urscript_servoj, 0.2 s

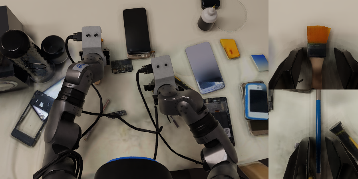R joints -41 -18 24 2 73 61 -53, 316 -67 16, 51 10 -85, 19 -98 0, 21. L joints -63 22 -28 43 -63 49 36, 409 107 11, 56 0 -83, 1 -100 1, 44. Camera 107 7 958, 19 0 -98, -2 -100 0
servoj([-0.7133, -0.3137, 0.4127, 0.0371, 1.2701, 1.0636, -0.9218]) # right
rq_move(190) # right
servoj([-1.0970, 0.3822, -0.4842, 0.7443, -1.0995, 0.8636, 0.6284]) # left
rq_move(119) # left

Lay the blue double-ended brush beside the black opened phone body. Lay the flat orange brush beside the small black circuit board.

servoj([-0.7114, -0.3152, 0.4129, 0.0383, 1.2694, 1.0632, -0.9206]) # right
servoj([-1.1007, 0.3819, -0.4855, 0.7519, -1.0947, 0.8619, 0.6265]) # left
rq_move(121) # left
